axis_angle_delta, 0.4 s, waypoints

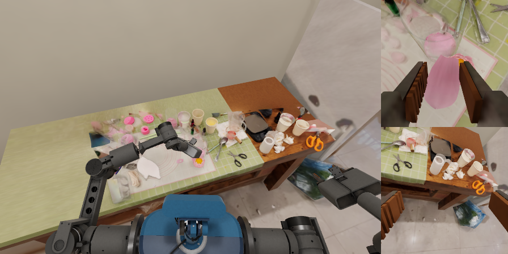R 216 -492 415, 79 -2 -61, 29 -87 39, 68. L 462 -14 169, 46 -32 -83, -57 -82 0, 25. Camera -115 21 1067, 63 -2 -78, 1 -100 3

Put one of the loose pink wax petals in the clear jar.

right position: 0.0 0.0 0.0; rotation: 0.87 0.18 0.46 0.1
left position: 5.3 -2.7 1.2; rotation: -0.53 -0.68 0.51 3.7; gripper: 2.3
